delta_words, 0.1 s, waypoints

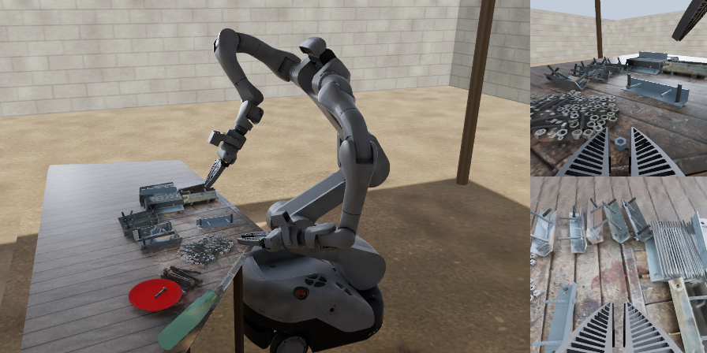R -229 714 1876, -51 84 -20, -36 0 93, 12. L -79 840 1624, -86 26 44, 45 0 89, 24. Base. Camera 854, 0 34 94, 100 0 0

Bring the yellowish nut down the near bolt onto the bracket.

R right 0 tipaway 0 open 1 L left 1 tipaway 0 close 10 B500500500
